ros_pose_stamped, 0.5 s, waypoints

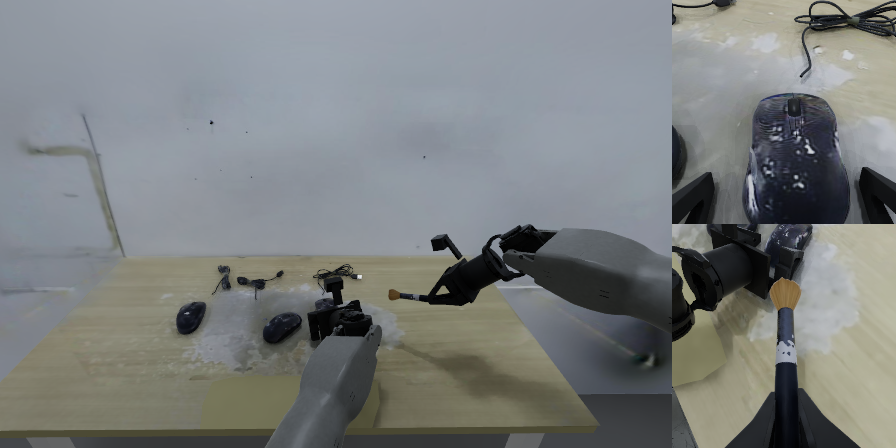R 711 -152 165, 25 62 -74, 81 -55 -19, 13. L 814 73 19, 80 30 -52, 35 -94 0, 89. Base. Camera 147 59 624, 89 0 -45, 0 -100 1
right_pose: {position: {x: 0.7109, y: -0.1521, z: 0.1646}, orientation: {x: -0.840, y: -0.408, z: -0.265, w: 0.239}}
right_gripper: {position: 0.0133}
left_pose: {position: {x: 0.8136, y: 0.0731, z: 0.0189}, orientation: {x: -0.858, y: -0.153, z: -0.483, w: 0.088}}
left_gripper: {position: 0.0892}
base: {forward: 0.0000, left: 0.0000, turn_left: 0.000}

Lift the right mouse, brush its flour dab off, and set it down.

right_pose: {position: {x: 0.7110, y: -0.1521, z: 0.1646}, orientation: {x: -0.840, y: -0.408, z: -0.266, w: 0.239}}
right_gripper: {position: 0.0000}
left_pose: {position: {x: 0.8123, y: 0.0702, z: 0.0168}, orientation: {x: -0.859, y: -0.152, z: -0.481, w: 0.086}}
left_gripper: {position: 0.0900}
